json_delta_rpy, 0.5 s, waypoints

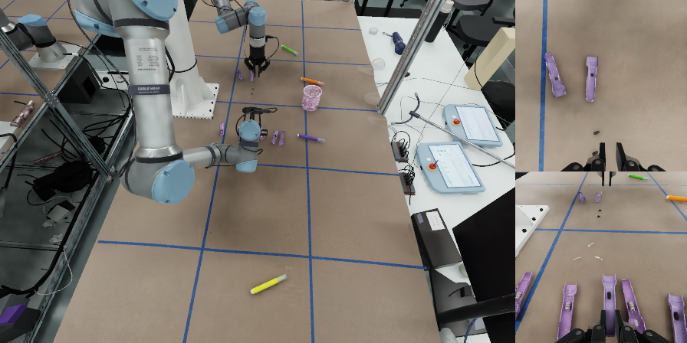R 345 -245 40, -1 65 -76, 100 1 0, 16. L 336 122 91, 0 0 -100, 100 -2 0, 18. Camera 419 -1125 1005, -3 56 -83, 100 7 1

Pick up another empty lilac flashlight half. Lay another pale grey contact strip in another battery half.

{"right": {"position": {"x": 2.0, "y": 0.1, "z": -18.0}, "rotation": {"roll": 0.1, "pitch": 0.0, "yaw": -0.2}, "grip": 0.00}, "left": {"rotation": {"roll": 0.1, "pitch": 0.0, "yaw": 0.4}}}
